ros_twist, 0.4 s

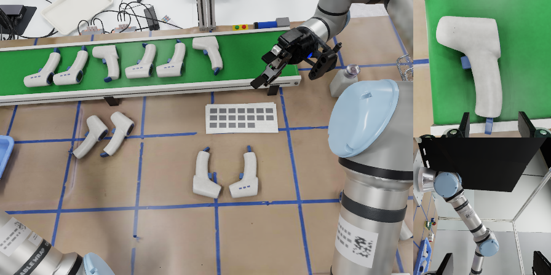R 546 -114 318, -65 75 14, 2 -16 99, 88. L 707 900 141, 16 3 -99, -7 -100 -4, 56. Camera 178 -13 815, 40 4 -91, -3 -100 -5

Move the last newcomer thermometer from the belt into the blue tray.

right_twist: {linear: {x: 0.000, y: 0.000, z: 0.000}, angular: {x: 0.00, y: 0.00, z: 0.00}}
right_gripper: {position: 0.088}
left_twist: {linear: {x: 0.014, y: 0.001, z: -0.004}, angular: {x: -0.02, y: -0.01, z: 0.06}}
left_gripper: {position: 0.056}
